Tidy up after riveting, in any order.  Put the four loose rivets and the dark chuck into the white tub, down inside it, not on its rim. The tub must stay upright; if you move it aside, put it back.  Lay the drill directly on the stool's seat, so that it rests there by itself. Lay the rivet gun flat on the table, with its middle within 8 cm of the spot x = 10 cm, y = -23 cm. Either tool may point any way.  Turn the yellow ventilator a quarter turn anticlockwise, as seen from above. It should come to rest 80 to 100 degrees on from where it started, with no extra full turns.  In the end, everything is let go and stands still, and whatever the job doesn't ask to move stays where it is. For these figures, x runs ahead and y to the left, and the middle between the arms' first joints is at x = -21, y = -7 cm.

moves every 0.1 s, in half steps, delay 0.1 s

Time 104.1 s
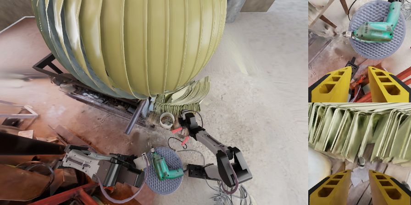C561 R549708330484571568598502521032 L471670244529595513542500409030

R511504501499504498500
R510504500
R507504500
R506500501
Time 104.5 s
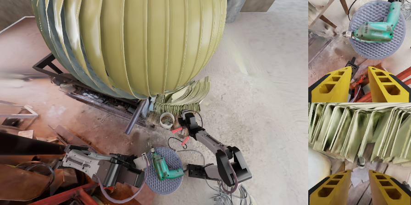C561 R549708330485572568598501521032 L471670244529595513542500409030

R506500501
R506500501
R506498501
R506498501
R506498501
R506498501
R506498501
R506498501
R506498501
R506498501
R504498515504502499500
R499500528509500498500
R496502538510500500500
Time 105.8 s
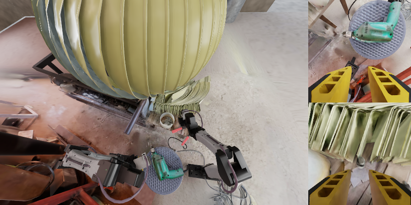C561 R550709330485571568598501520032 L471670244529595513542500409030

R494502542507500500500
R494500542507500500500
R496496544509498498500
R496498538507498500500
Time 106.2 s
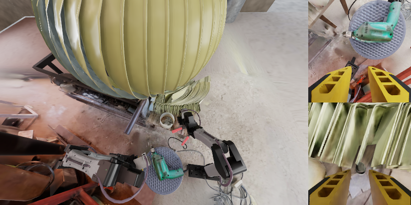C561 R549713334486571569598501519032 L471670244529595513542500409030

R498502534
R496494528506498498500
R495488524506498498500
R497494510503498500500
